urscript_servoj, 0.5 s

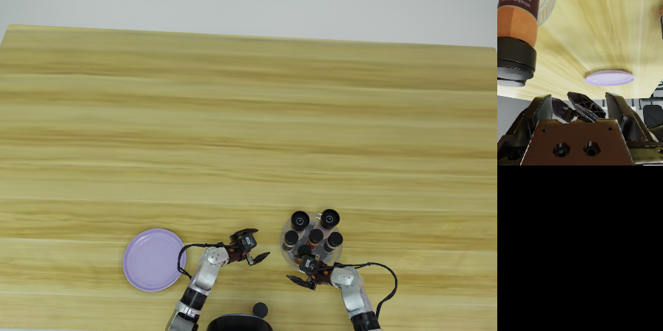R joints -1 -58 13 -9 26 14 57, 240 -136 149, 28 75 -60, -94 34 -2, 51. L joints -17 5 -20 0 10 33 -45, 308 -45 134, 44 -77 -46, 87 50 0, 65. Camera 21 -2 1218, 44 0 -90, 5 -100 2
servoj([-0.0254, -1.0102, 0.2327, -0.1576, 0.4505, 0.2376, 0.9980]) # right
rq_move(91) # right
servoj([-0.2980, 0.0942, -0.3405, 0.0055, 0.1831, 0.5719, -0.7782]) # left
rq_move(46) # left

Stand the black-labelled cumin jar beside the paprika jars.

servoj([-0.0806, -1.0194, 0.3910, -0.1390, 0.2944, 0.0200, 1.1998]) # right
rq_move(90) # right
rq_move(43) # left
